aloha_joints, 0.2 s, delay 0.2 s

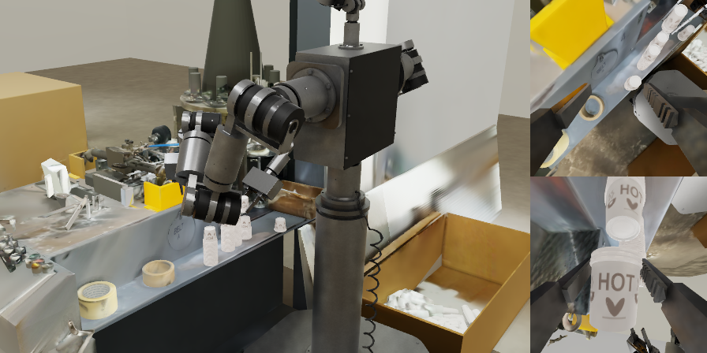R joints -28 102 83 32 -90 -40 -141, 432 -60 119, 22 72 -66, -97 24 -6, 47. L joints -108 -86 137 -120 -16 100 -7, 414 223 278, 30 -35 -89, -76 -65 0, 56. Camera -758 1444 939, 55 -76 -34, -81 -59 0
[-1.886, -1.495, 2.397, -2.091, -0.286, 1.743, -0.126, 0.72, -0.491, 1.785, 1.448, 0.553, -1.574, -0.705, -2.466, 0.60]

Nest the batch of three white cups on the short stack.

[-1.886, -1.495, 2.397, -2.091, -0.286, 1.743, -0.126, 0.72, -0.536, 1.788, 1.432, 0.502, -1.584, -0.699, -2.449, 0.59]
